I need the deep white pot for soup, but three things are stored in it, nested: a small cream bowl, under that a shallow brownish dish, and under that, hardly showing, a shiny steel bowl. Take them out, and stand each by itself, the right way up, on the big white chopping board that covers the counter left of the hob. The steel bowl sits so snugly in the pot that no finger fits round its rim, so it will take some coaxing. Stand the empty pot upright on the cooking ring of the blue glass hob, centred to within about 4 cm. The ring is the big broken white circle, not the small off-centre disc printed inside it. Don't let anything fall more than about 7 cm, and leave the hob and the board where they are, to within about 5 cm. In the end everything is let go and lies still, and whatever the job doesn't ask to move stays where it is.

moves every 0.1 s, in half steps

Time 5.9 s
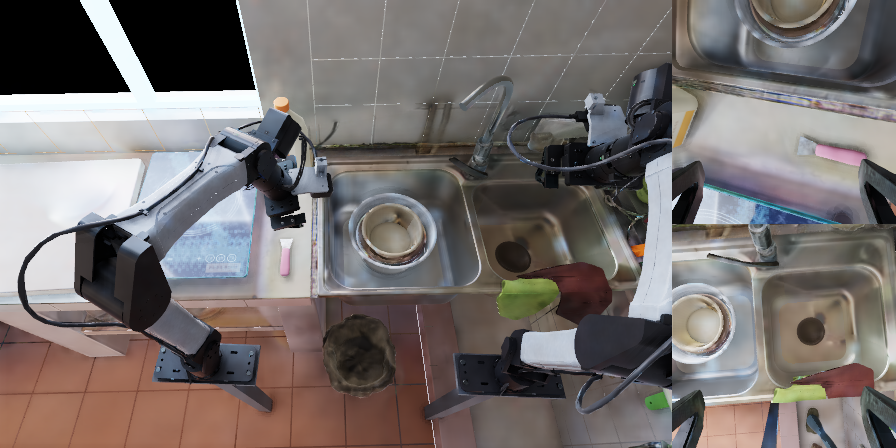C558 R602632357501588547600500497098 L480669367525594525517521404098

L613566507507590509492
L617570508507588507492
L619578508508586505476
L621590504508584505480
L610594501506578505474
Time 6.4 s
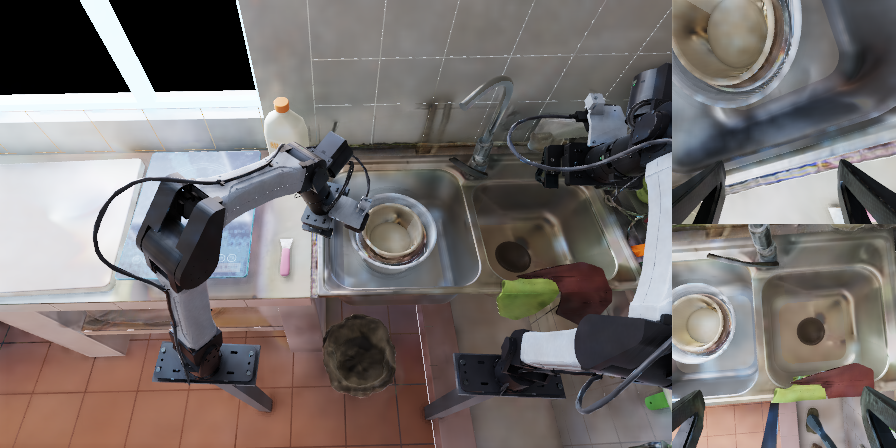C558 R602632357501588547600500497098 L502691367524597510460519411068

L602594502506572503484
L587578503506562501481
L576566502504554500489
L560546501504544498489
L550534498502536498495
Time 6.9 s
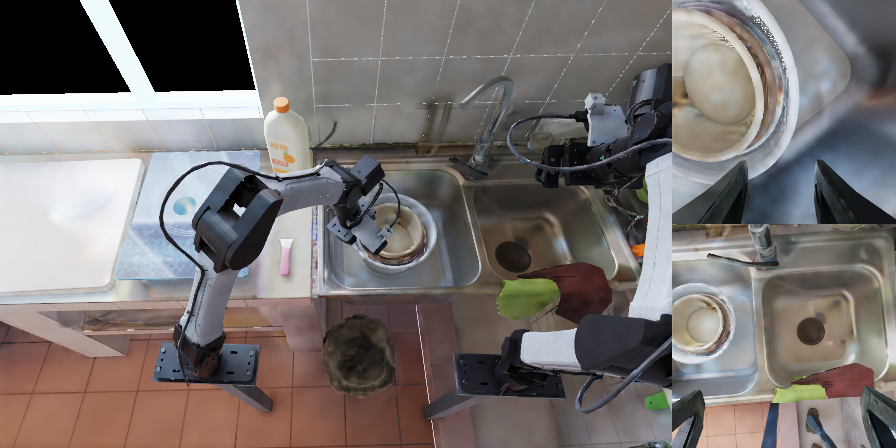C558 R602632357501588547600500497098 L515707368522597505432519429042

L532518495500524498500
L524508494498516498500
L515502493496510498500
L511502491496506498500
L511504489494506499500
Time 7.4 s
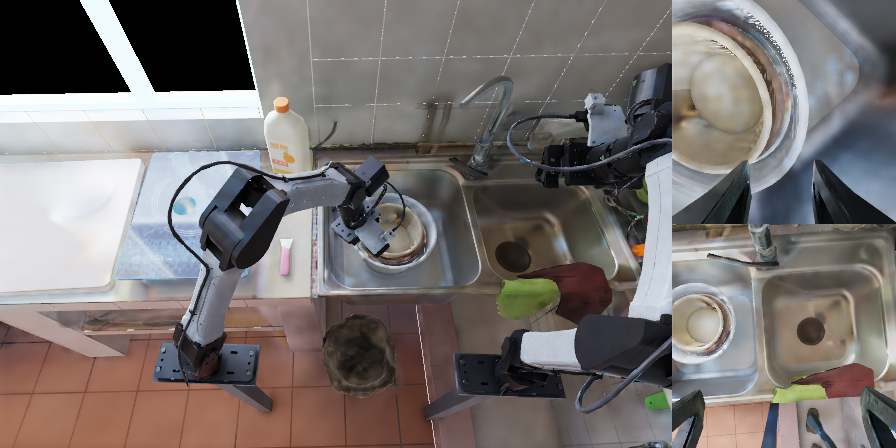C558 R602632357501588547600500497098 L518708369522597506428521434040

L509504489494506499500
L509504489494504499500
L505502490
L501500492
L500500494
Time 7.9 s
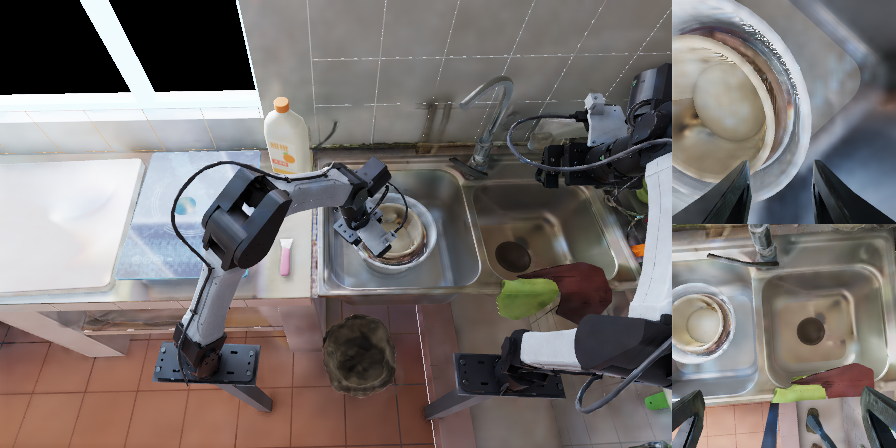C558 R602632357501588547600500497098 L520708368524597504427521435040

L498500496
L496502496
L494502497
L494502497
L494502497
L496502498
L496502498
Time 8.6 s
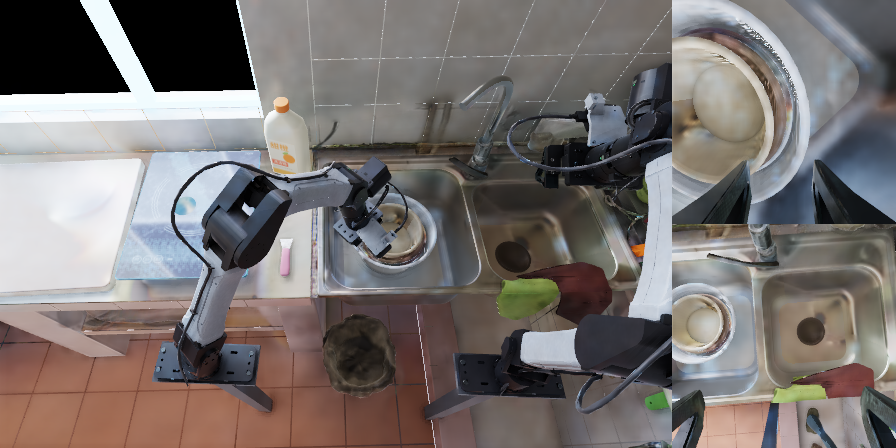C558 R602632357501588547600500497098 L519708368524597503426520435040

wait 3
L496522498508498505500
L496542494519496510500
L493558493523496512500
L494560500527494512500
L497548516525492506500
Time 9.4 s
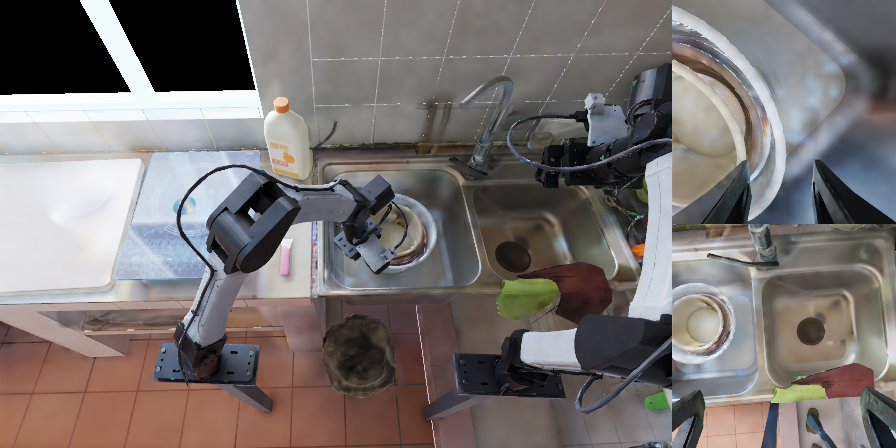C558 R602632357501588547600500497098 L518716362518598506424518438040

L500542528520490502500
L498540526516490501500
L498542520514492499500
L495542516512494499500
L497544514510494499500
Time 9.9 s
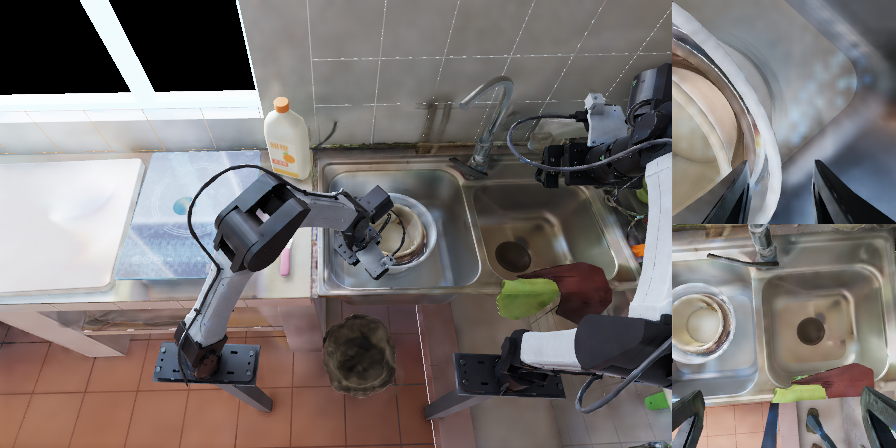C558 R602632357501588547600500497098 L518723364517598510425519437040

L499544518510494499489
L499546516510494499489
L499546516510494499490
L499544516510494499495
L501542518510494499494
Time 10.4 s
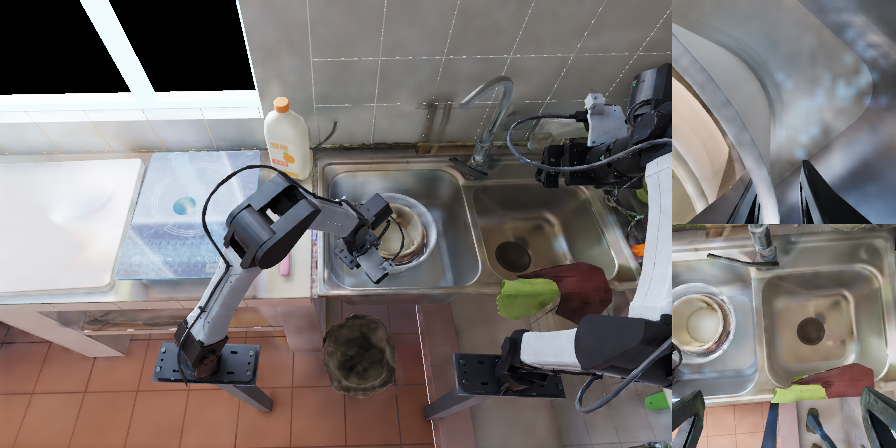C558 R602632357501588547600500497098 L519731365518598511425521437026

L499544516508494501500
L497544514508494501500
L497546512506496503500
L495536510506496503500
L493528509504496504500
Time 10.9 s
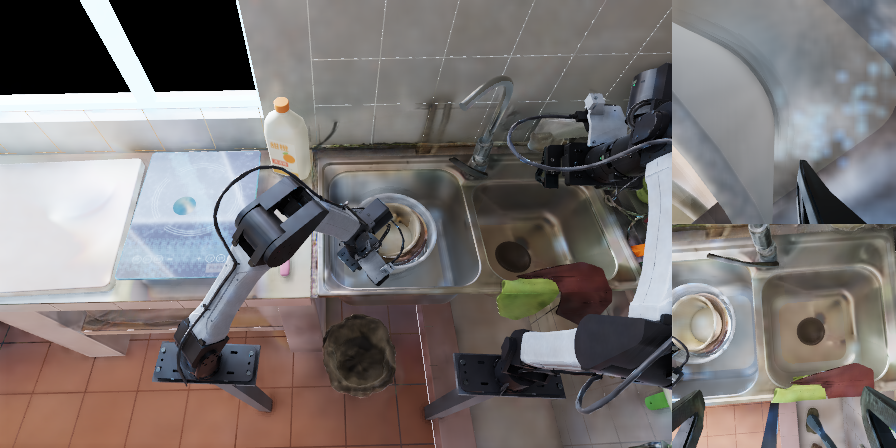C558 R602632357501588547600500497098 L520737366519597513426523437023

L493518509504496506487
L495512510504496506487
L493512509504496506483
L491512507503498508489
L490512505503502508491
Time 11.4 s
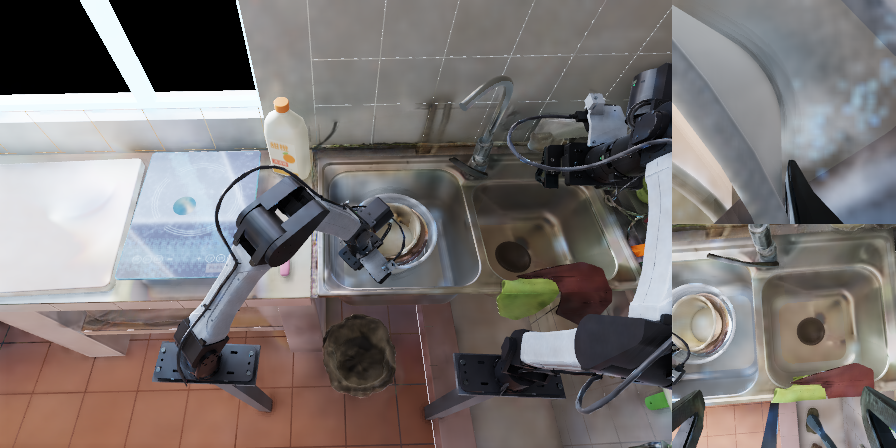C558 R602632357501588547600500497098 L521737368520597514428524435009

L492512505503502508491
L497500510508502503491
L503488514510502499492
L510476519514502495491
L516464525517502493492
L520452528521502488492
L525442532523502486492
L530418528525504484492
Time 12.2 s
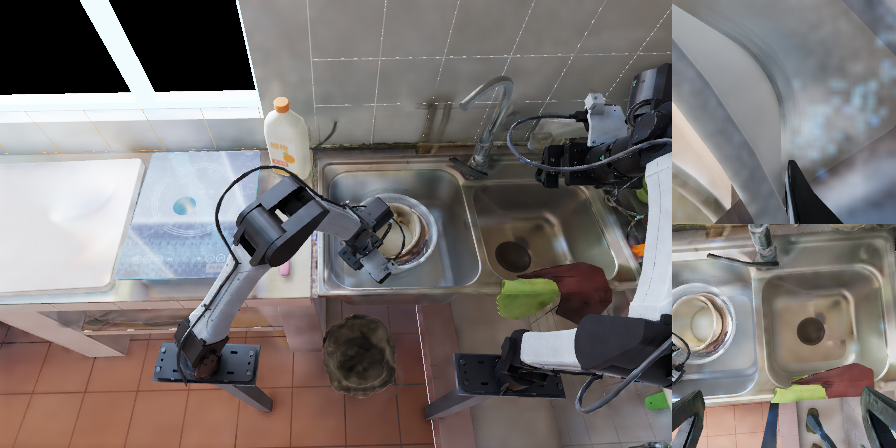C558 R602632357501588547600500497098 L521737368520597515428525435009

L536396523525506482492
L542374521526506480492
L550354518526508478492
L554360520526508478492
L561368529528508474492
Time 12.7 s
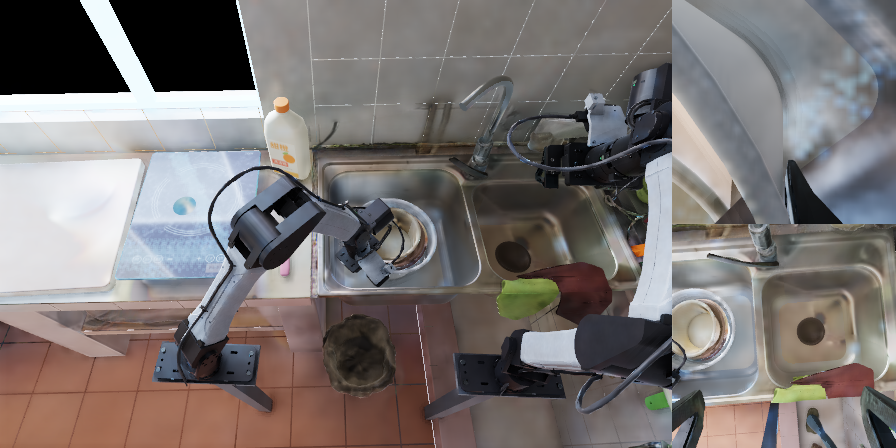C558 R602632357501588547600500497098 L519733364516598513426521436009

L564376541530506469492
L564378551532504469492
L564380551531504467492
L564380551531504467492
L564380551531504467492
L567384553531502467492
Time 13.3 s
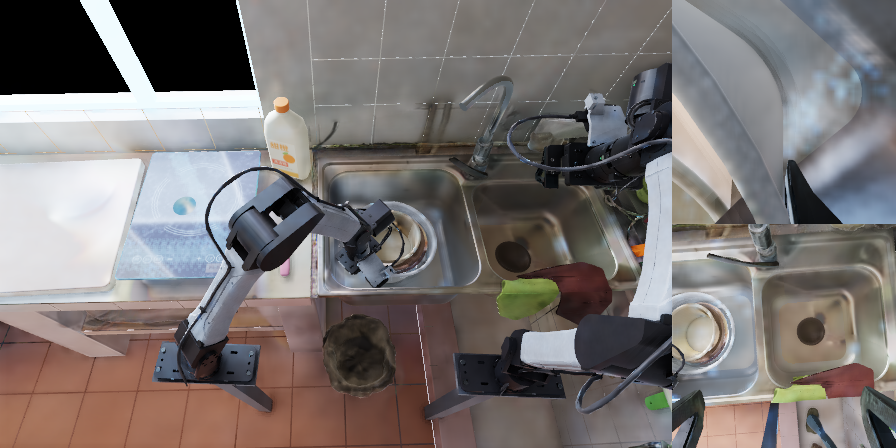C558 R602632357501588547600500497098 L518732362514598511424518437009

L569388558531500465492
L572392564531498463492
L575384562531500461492
L577392560531500461492
L577392558531500461492
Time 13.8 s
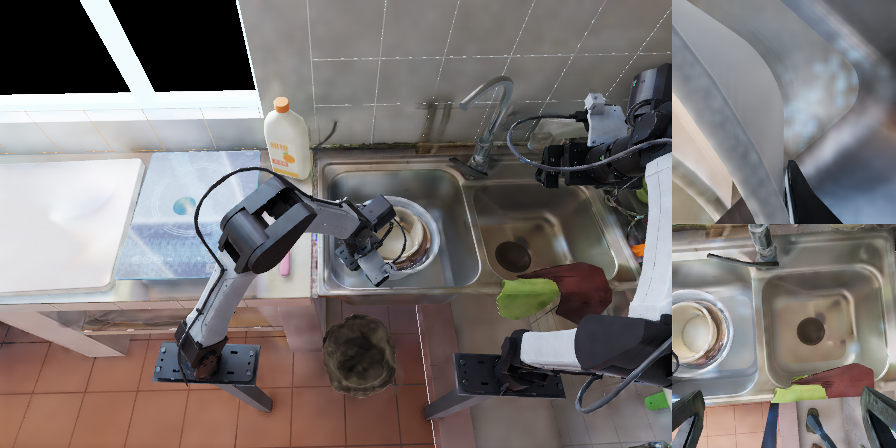C558 R602632357501588547600500497098 L518727362515598513424520439009

L573412554527498466492
L564428551525498468492
L560438549524498470492
L558438551524496470492
L559438553524496470492
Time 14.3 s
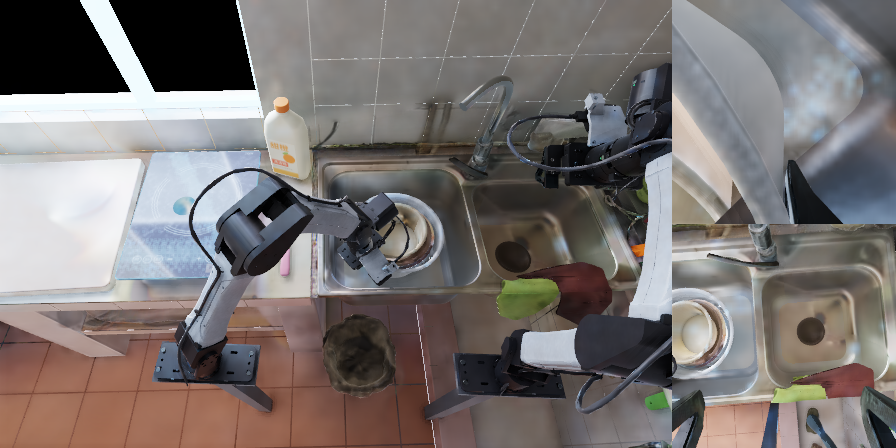C558 R602632357501588547600500497098 L520723362518597515423523440009

L559438553524496470492
L559440553524496470492
L558442551524496470492
L554450550522496472492
L550462546518496476492
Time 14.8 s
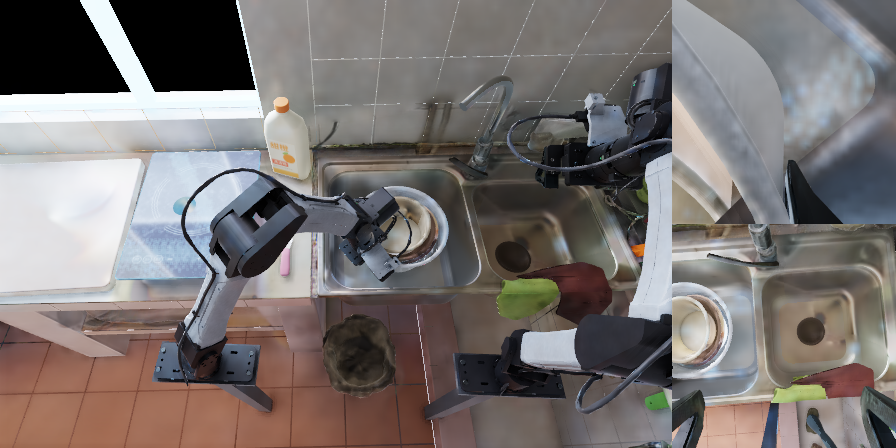C558 R602632357501588547600500497098 L522719364522596518425529441009

L545474540516498479492
L539482535513498483492
L535484531513498485492
L535484529511498485492
L535484529511500485492
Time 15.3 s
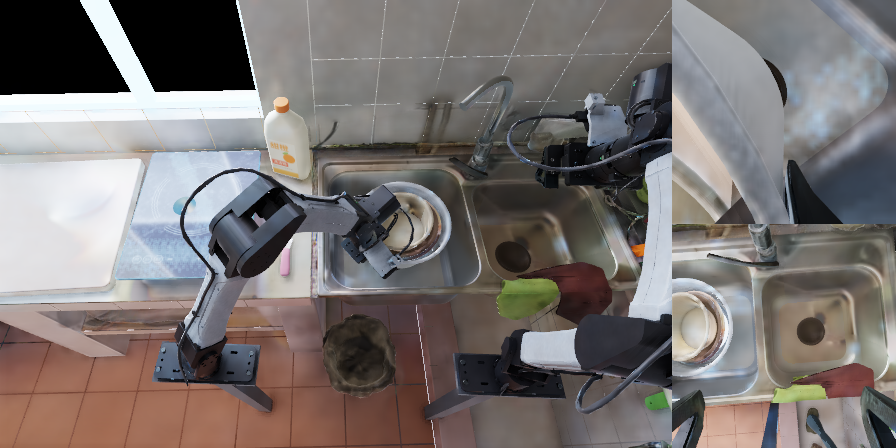C558 R602632357501588547600500497098 L524718365524595520426531441009

L532486527511500487492
L528492524511500487492
L524496518509500489492
L519500516507500489492
L519500516507500489492
L517476513509500491492
L515454511509500491492
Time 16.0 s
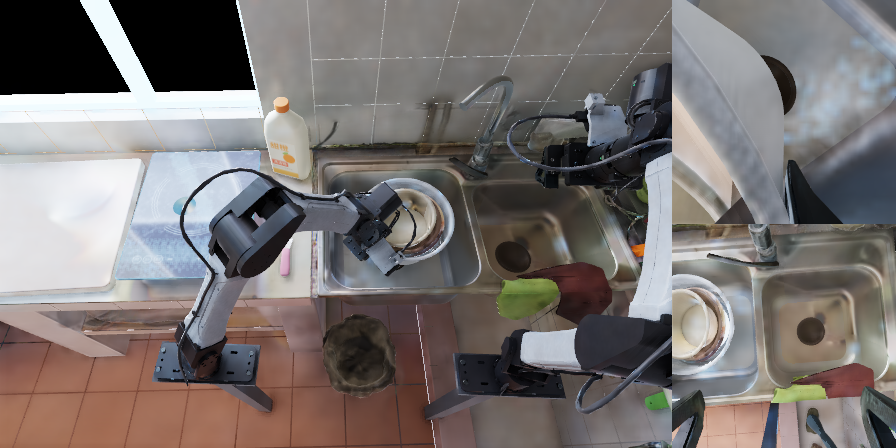C558 R602632357501588547600500497098 L525716366526594521426533441009

L511416507507502491492
L508378503507502489492
L508340503509502487492
L515314507513502483492
L519306510516502481492
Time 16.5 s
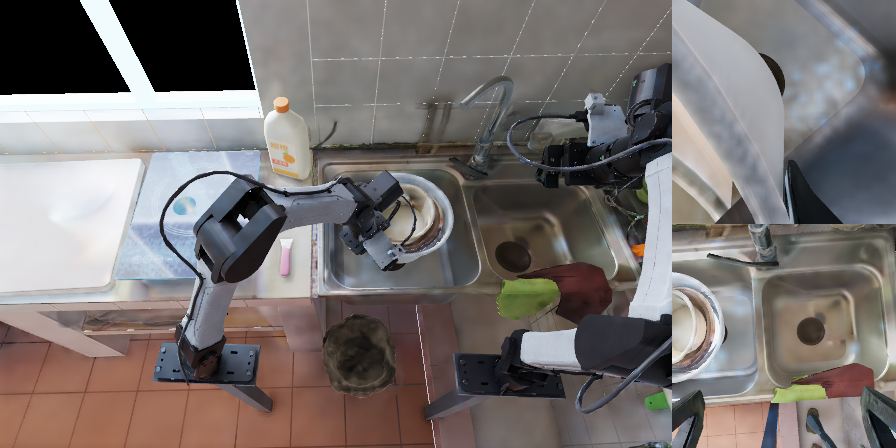C558 R602632357501588547600500497098 L522702364522596518425528440009

L517312509514502481492
L500334500513502485492
L479360490507502491492
L450392480504496498492
L430410476500492500492
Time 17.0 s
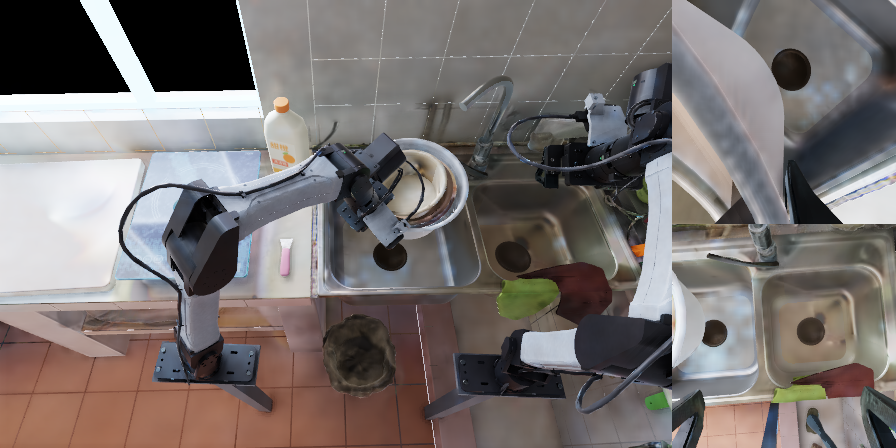C558 R602632357501588547600500497098 L521676363527593523427536441009

L404432478502484500492
L386444483504478496492
L372460486505474494492
L366474485506472496492
L368490487504472496492
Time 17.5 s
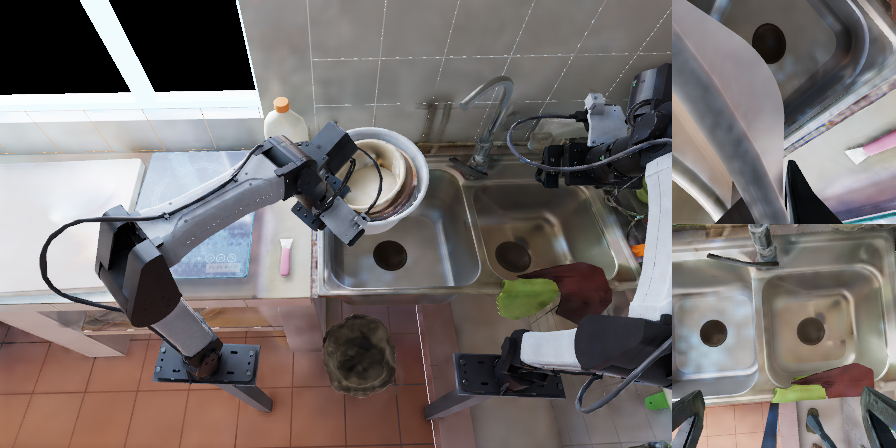C558 R602632357501588547600500497098 L497665358525593526436536432009

L372502486502474498492
L377508490502470498492
L381512494502468500492
L384514500504462500492
L384516504504458500492
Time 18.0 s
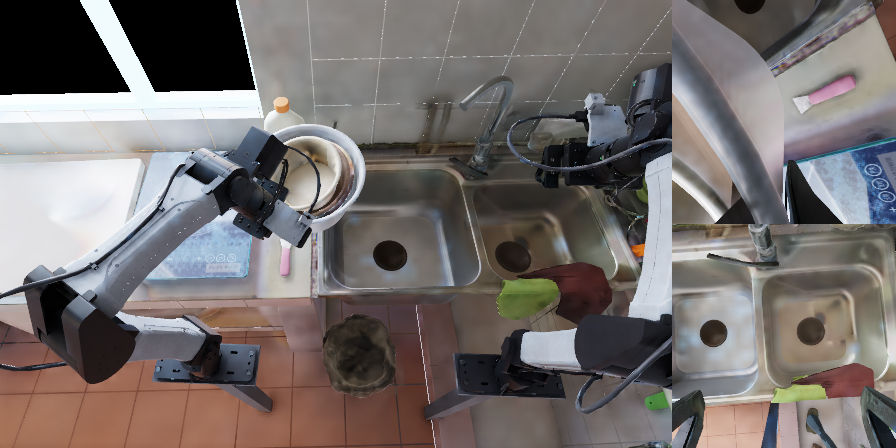C558 R602632357501588547600500497098 L472662354519593531452536420009

L385520512502454500492
L385524516502452500492
L386528526500450500492
L386532534500452500492
L388532549500454500492
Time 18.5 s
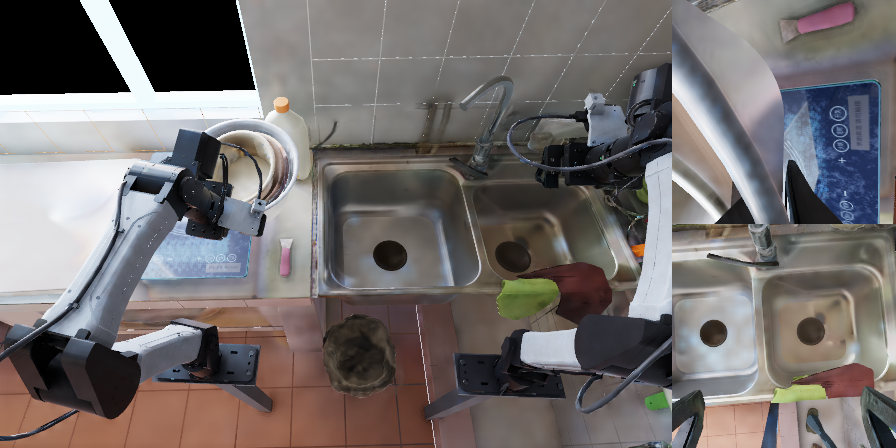C558 R602632357501588547600500497098 L444662354505593537486537408009

L391534563502456500492
L408534572504464500492
L423536583504472502492
L437534591506480501492
L444526595508484501492
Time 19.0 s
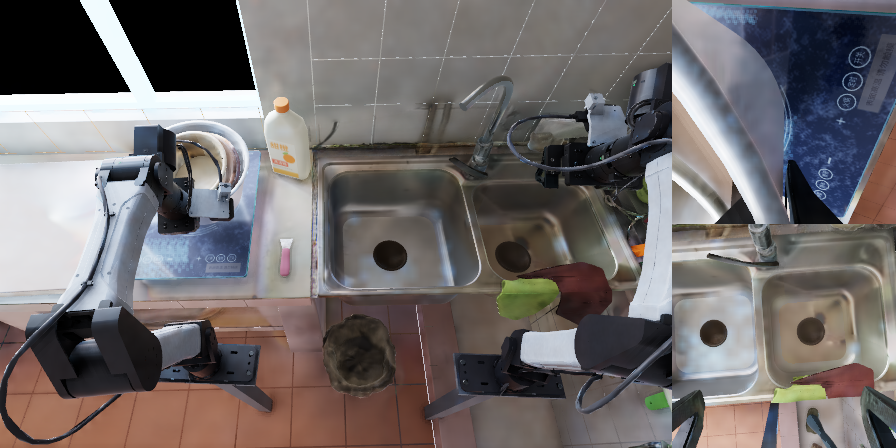C558 R602632357501588547600500497098 L427666357495594533511533406009

L451520592514488501492
L455514590516488501492
L465516583518494502492
L474520578518498502492
L482528570516502503492
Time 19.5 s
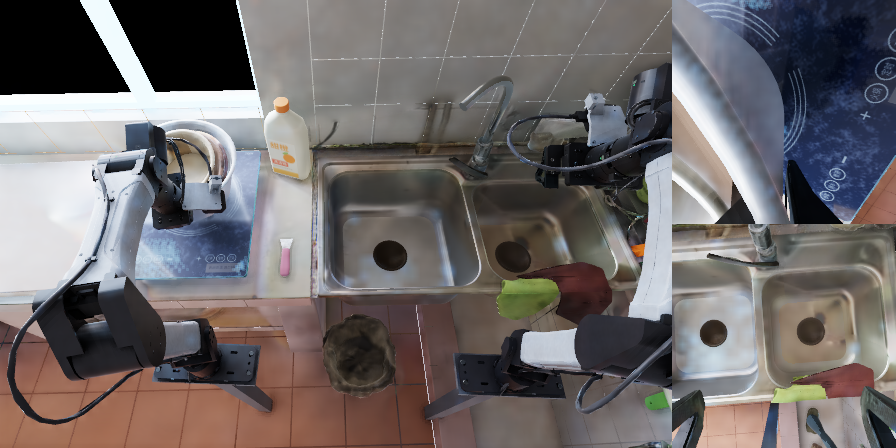C558 R602632357501588547600500497098 L421669363492594533518534408009

L487540561514502501492
L489554555510502501492
L490566547506502500492
L491560541
L491550539
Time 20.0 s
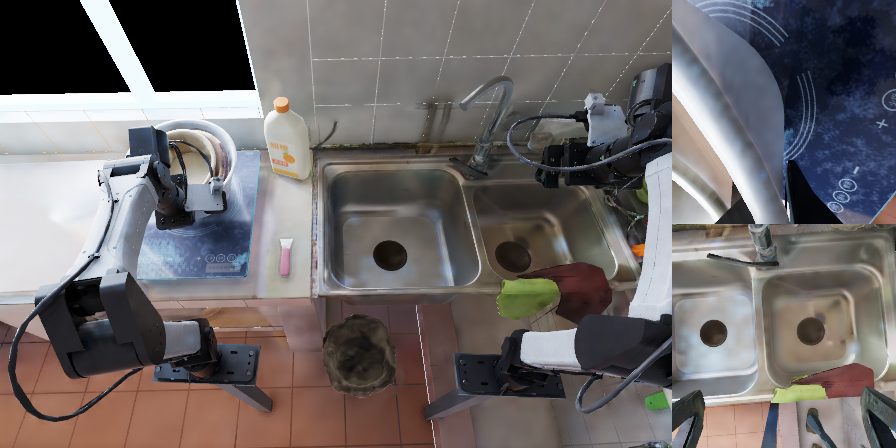C558 R602632357501588547600500497098 L420673364492593535518536408009

L493546535502502500492
L494546529498502498492
L496552522494502499492
L497560514490502497492
L499564506486502495492
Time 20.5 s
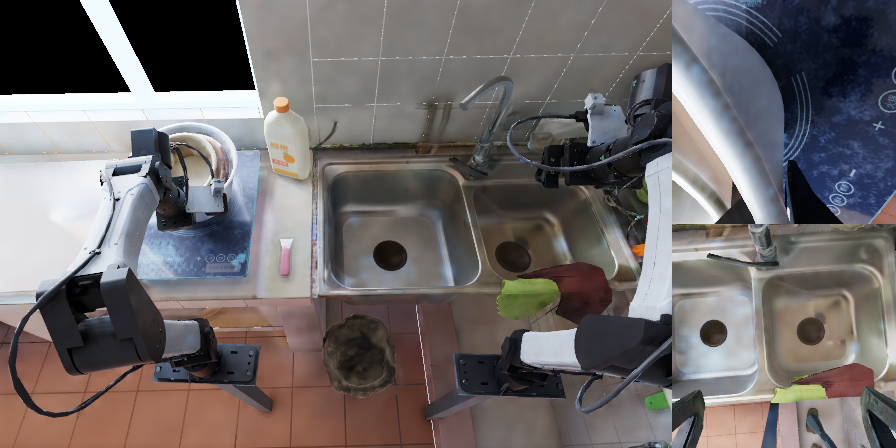C558 R602632357501588547600500497098 L420674364492594533519534408009

L500568500482502496492
L498562502484502495492
L498556504486502495492
L498552504488502497492
L498550504490502497492
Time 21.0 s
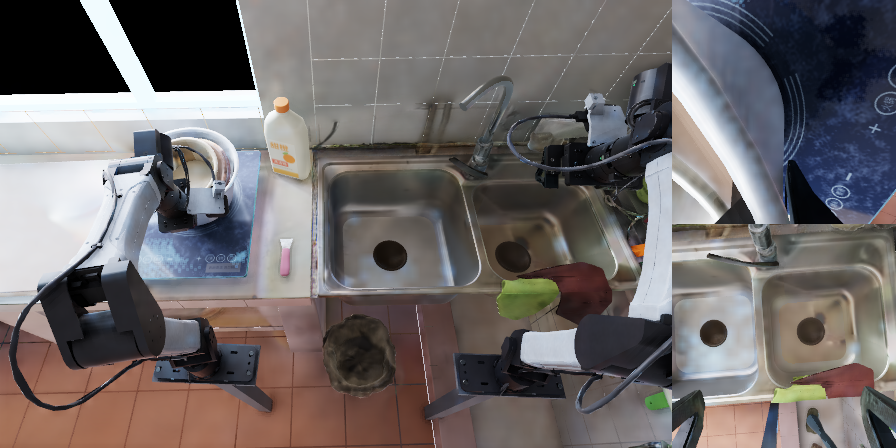C558 R602632357501588547600500497098 L420676364493595530519531407009

L498550504490502497492
L498550504490502497492
L499546506492502497492
L499532510
L501530510
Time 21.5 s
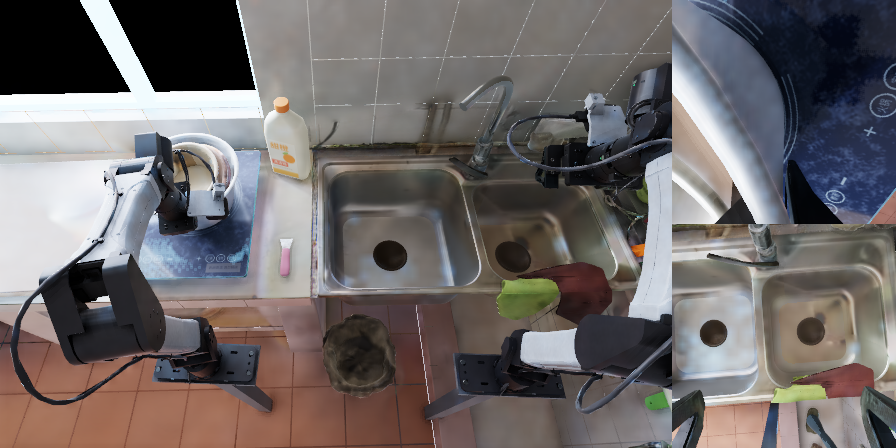C558 R602632357501588547600500497098 L420679363494596527520528406009

L501528510
L501528510
L501528510
L503528508498504500514
L502530504
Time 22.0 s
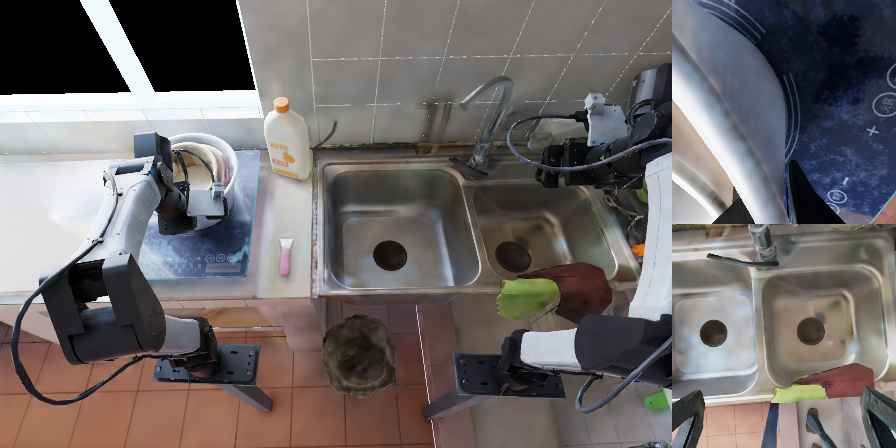C558 R602632357501588547600500497098 L420678364493595529519530407016

L504532498496504500511
L505536484492502499500
L505536484490500497500
L505536484488500497500
L508520477488500497500
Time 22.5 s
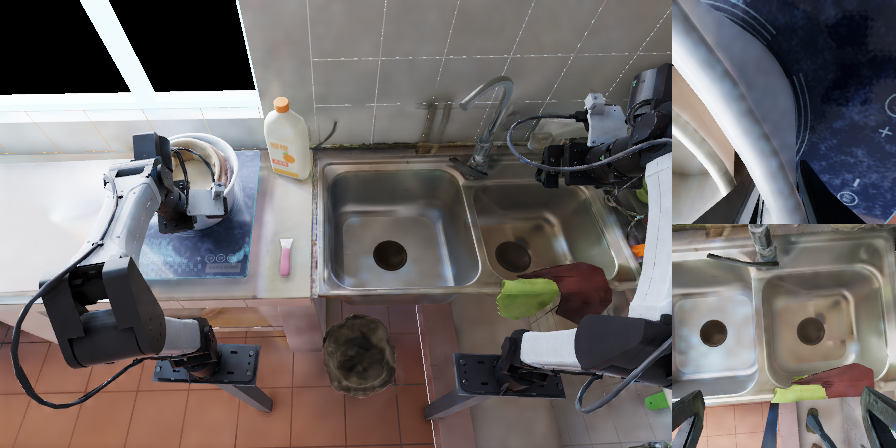C558 R602632357501588547600500497098 L419678365493595532518532407023

L510504471488500497500
L509486465488500497500
L510468457488498497500
L512450451486498497504
L513440443484498495500
L514438433477498494508
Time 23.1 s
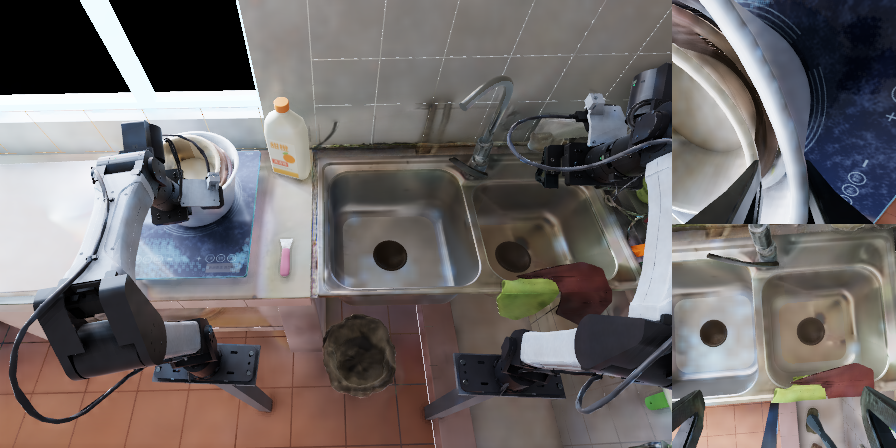C558 R602632357501588547600500497098 L419669366492592538517539410027

L516444422471498494505
L517442420467500493500
L517442414463500491500
L506470425460480479500
L503532413445464460500
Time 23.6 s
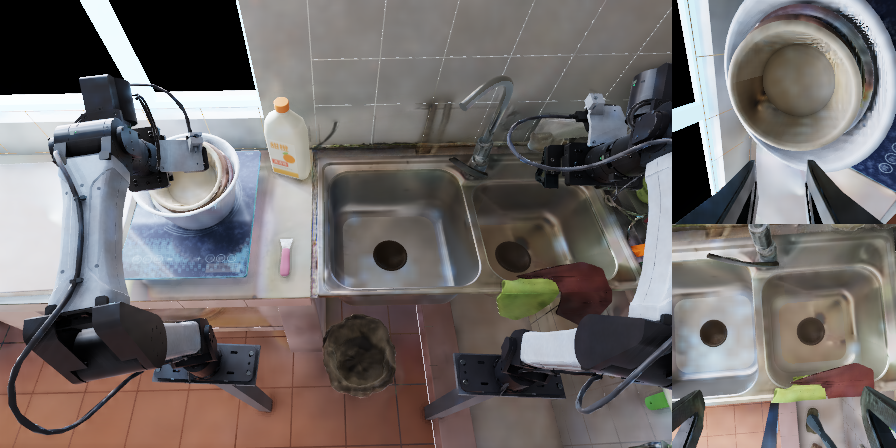C558 R602632357501588547600500497098 L417639371488582557518558421032

L493590416433446441500
L492612430432436427500
L497606442437432421500
L504594450443430418500
L508590455447428414500
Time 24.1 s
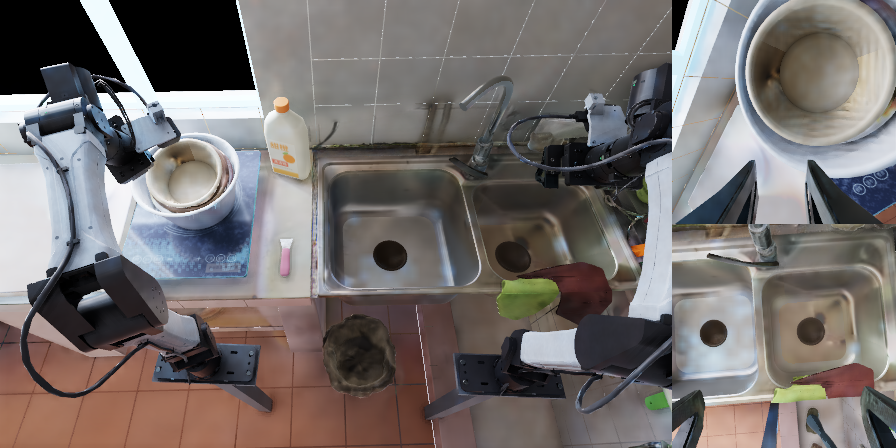C558 R602632357501588547600500497098 L407642376492585553556548432032

L511590459449426412500
L513592459450426410500
L515590463454424409500
L515588467456424409500
L514586475460424409500
